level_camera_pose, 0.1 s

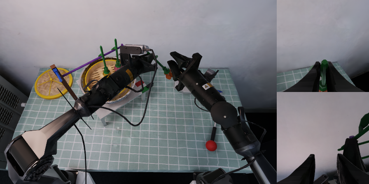R 113 411 358, -51 5 86, -17 97 -16, 27. L 42 465 421, 61 22 76, 76 -42 -49, 7. Camera 849, 0 87 50, 100 0 0
R528603339449505586483597484027 L511616355561522576576458451007

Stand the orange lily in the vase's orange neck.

R535609336459503591479597487027 L517616354568513572567448446000
